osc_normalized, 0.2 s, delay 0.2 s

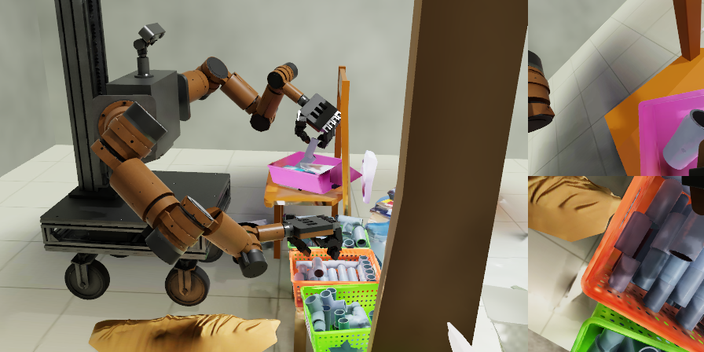R 583 -299 139, 7 9 -99, -99 13 -6, 59, tips -95 -72 150, -110 -133 155, -85 -150 152, -37 -90 42, -19 -109 35. L 554 277 362, -26 48 -84, 96 20 -18, 28, tips -95 76 147, -98 118 148, -62 118 142, -36 90 43, -18 109 35. Camera 568 -1835 973, -10 93 -34, 99 11 0

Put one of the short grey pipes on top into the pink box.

[0.000, 0.000, 0.000, 0.000, 0.000, 0.000, 0.23, 0.000, 0.000, 0.000, 0.000, 0.000, 0.000, 0.000, 0.000, 0.000, 0.000, 0.000, 0.000, 0.000, 0.000, 0.000, -0.005, -0.008, -0.052, 0.011, -0.006, 0.017, 0.65, 0.000, 0.000, 0.000, 0.000, 0.000, 0.000, 0.000, 0.000, 0.000, 0.000, 0.000, 0.000, 0.000, 0.000, 0.000]
